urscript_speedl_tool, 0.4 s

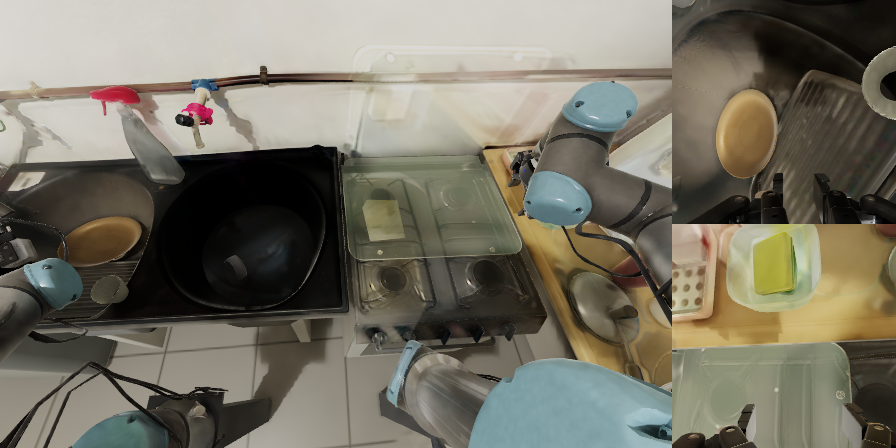R 450 528 388, 26 95 18, 9 16 -98, 72. L -649 617 225, -22 91 35, 49 41 -77, 28. Camera 745, 3 86 51, 100 -3 0

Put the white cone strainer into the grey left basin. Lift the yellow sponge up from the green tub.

speedl(in_tool([0.240, -0.069, 0.083, -0.28, -0.06, -0.13]), a=5) # right
rq_move(46) # right
speedl(in_tool([0.108, 0.153, -0.062, -0.01, 0.12, -0.95]), a=5) # left
rq_move(173) # left
